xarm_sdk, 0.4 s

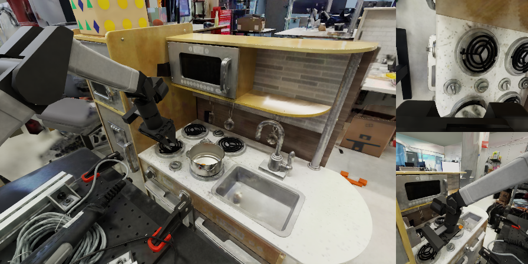R 542 129 172, 28 9 -96, 95 11 29, 25. Camera 202 -311 575, 62 57 -54, 66 -75 -4
arm.set_servo_cartesian([542.1, 129.1, 172.2, 163.1, -3.3, 97.4])
arm.set_gripper_position(285)

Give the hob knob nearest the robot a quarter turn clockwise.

arm.set_servo_cartesian([534.8, 129.5, 156.6, 165.8, 0.4, 105.2])
arm.set_gripper_position(284)
